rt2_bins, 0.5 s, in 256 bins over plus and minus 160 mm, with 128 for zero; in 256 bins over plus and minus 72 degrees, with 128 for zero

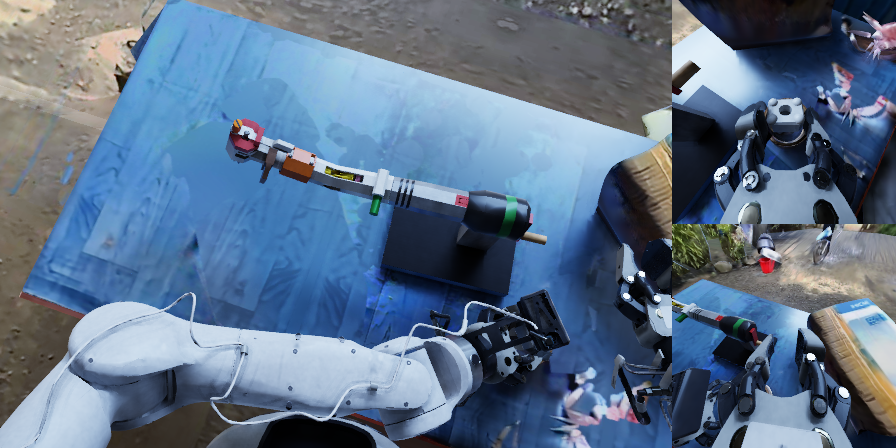R 457 -340 244, 93 27 -26, 28 -96 0, 30. L 363 -275 85, 44 -75 -50, -87 -50 -1, 48. Camera 232 -15 857, 30 5 -95, 17 -98 0

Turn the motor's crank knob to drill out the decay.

0 128 128 128 128 128 128 190 128 128 119 128 128 128 250
